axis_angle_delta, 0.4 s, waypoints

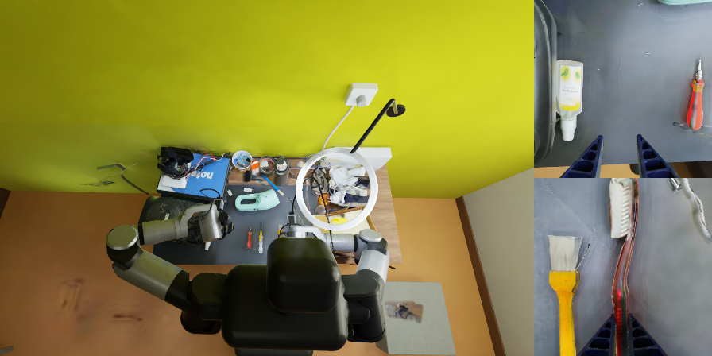R 247 -72 25, 26 2 -97, 5 -100 0, 11. L 260 246 151, 14 0 -99, 0 -100 0, 29. Camera 61 57 1308, 36 -1 -93, 2 -100 1

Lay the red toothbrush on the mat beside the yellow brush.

right position: -0.3 0.1 -1.0; rotation: 0.59 0.68 -0.44 0.2; gripper: 0.0
left position: 0.0 0.0 0.0; rotation: 0.03 0.66 0.75 0.1; gripper: 2.9
